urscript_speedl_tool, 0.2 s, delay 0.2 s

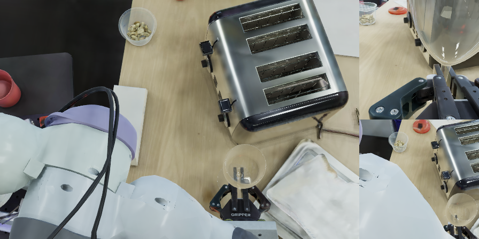R 129 1071 146, 3 32 95, 100 -3 -2, 10. Camera 1153, 0 97 24, 100 0 0

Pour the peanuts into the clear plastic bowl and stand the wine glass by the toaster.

speedl(in_tool([-0.023, 0.002, 0.007, 0.00, -0.01, -0.01]), a=5)
rq_move(255)
